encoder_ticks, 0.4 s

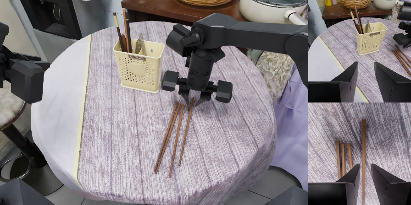R joints -18 124 103 -69 0 55, 314 -107 56, 0 0 -100, -25 -97 0, 16. L joints 29 44 53 -38 0 0, 234 239 267, 74 -45 -50, -52 -86 0, 24. Camera -95 2 550, 63 1 -77, 2 -100 1
1841,3456,3215,1262,2048,2677,16,2375,2552,2648,1611,2053,2052,24

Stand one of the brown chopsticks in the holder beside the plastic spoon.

1843,3474,3154,1337,2042,2684,16,2375,2552,2648,1611,2053,2052,24
